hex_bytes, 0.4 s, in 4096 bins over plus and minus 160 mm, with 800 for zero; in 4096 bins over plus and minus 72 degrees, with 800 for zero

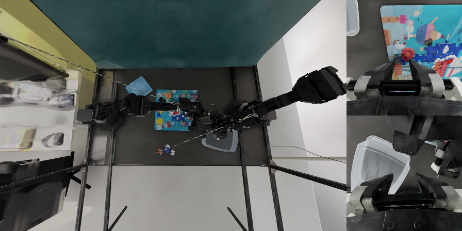R 227 702 73, 1 100 2, -28 -1 96, 51. L 119 779 156, 2 100 1, -100 2 4, 33. Camera 807, -2 98 20, 100 2 0

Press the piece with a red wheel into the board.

8008008008008008002C57F67C18177FF8008009A6
